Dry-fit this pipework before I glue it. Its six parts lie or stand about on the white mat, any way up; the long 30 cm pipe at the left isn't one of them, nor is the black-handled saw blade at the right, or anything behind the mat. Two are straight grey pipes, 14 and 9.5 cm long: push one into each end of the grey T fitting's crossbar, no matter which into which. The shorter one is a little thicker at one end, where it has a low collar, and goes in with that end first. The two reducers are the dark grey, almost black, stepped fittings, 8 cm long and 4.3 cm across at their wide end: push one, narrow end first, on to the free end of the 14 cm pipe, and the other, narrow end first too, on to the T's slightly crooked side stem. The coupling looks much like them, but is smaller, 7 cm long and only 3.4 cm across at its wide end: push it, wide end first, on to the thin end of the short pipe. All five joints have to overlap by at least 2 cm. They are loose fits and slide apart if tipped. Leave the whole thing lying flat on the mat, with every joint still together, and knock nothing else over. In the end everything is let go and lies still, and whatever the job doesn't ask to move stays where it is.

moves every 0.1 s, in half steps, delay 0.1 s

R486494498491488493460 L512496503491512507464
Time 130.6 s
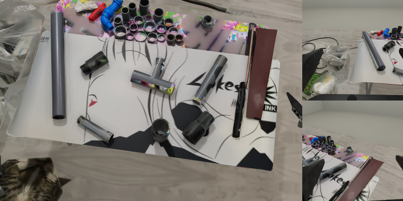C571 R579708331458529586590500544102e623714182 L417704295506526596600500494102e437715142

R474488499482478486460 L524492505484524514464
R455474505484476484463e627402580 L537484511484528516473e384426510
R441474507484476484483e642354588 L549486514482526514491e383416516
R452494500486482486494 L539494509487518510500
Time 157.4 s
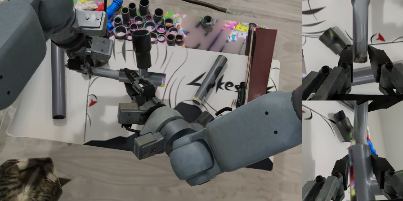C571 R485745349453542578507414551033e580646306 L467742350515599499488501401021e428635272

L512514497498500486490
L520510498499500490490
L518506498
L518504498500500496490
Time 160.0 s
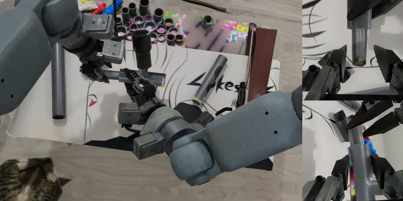C571 R485745349453542578507414551033e580646306 L476745349525597498488501401039e426639272

L490476501503490494500
L481450504505478489500
L469444508508470485500
L471454507508468485500
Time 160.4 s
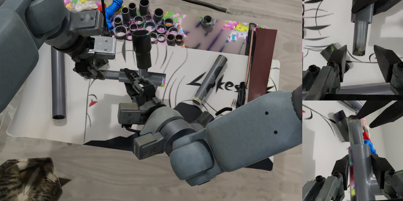C571 R485745349453542578507414551033e580646306 L472737350531595505502504400039e419638267

L467480506506466485519
Re490490499 L467494508506466483519
R503506494500494500490e496488500 L468510512504466482514
R503506492500488498490 L472522515502468482500
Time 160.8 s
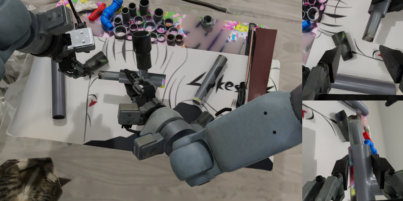C571 R485745349452542577507414551033e579645306 L465735353538591517525507403056e409638259

R517516478500490498490 L481532522502468482500
R522516464500492500490 L485538526500466484500
R518516470 L492526515499480490500
R513506475 L501524512499486492500
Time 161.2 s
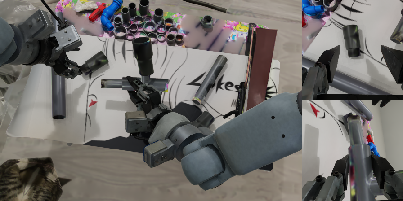C571 R487747344447542574503414551033e581644305 L462741357543586526546504411058e404645255

R511496477500502500490 L504522517501484492500
R511496475 L503528512499486494500
R509498479500504500490 L503522508499488494500
R508498483 L503516510500490496500
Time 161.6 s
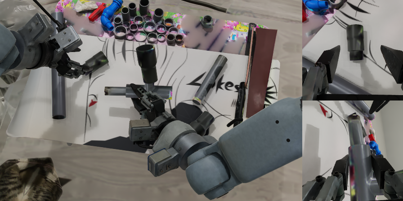C571 R489747340448542574503414551033e582645305 L462745360544584531555502416058e403649255

R504500484 L503514506498492496500
R505496489498506500490 L502510502
R507494489498508500490 L502508504e507494507
R502492484500508500490 L503506504e507490507
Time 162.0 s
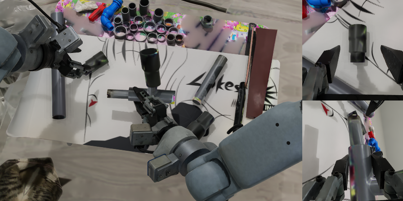C571 R491746337451542576505414551033e582646306 L463748361545583532559499419058e404651256

R503494488500508500490e482498502 L500506502
R497498492e484492502 L498502502
R498498498
hold
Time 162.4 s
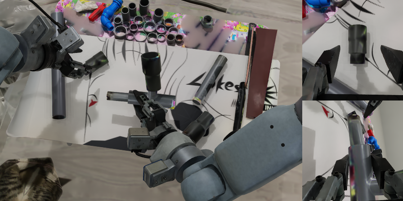C571 R491745336453542578507414550033e580646306 L463749361545583532558500419058e405651257

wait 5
L509520509
L516540516
L522552515
L520548515
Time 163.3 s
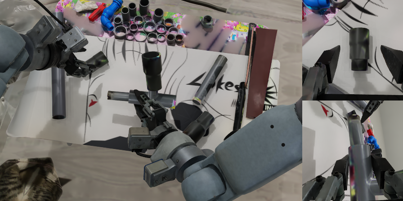C571 R491745336453542578507414550033e580646306 L465753363545583532558500419058e407653259

L519538512
L515530510
L509518507e518500514
L505512505e515494512
